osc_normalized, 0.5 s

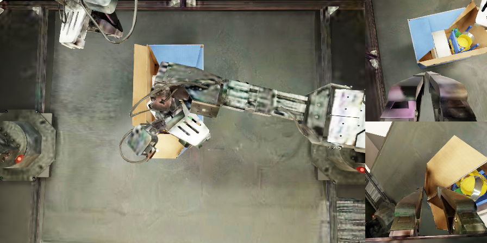R 10 -11 186, -46 -16 -87, 59 68 -43, 21. L 237 135 276, -13 -55 -83, -97 23 0, 0. Camera -11 -10 848, 10 1 -99, 1 -100 -1

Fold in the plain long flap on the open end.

[0.000, 0.000, 0.000, 0.000, 0.000, 0.000, 0.17, -0.180, -0.017, -0.281, -0.059, 0.014, -0.008, 1.00]
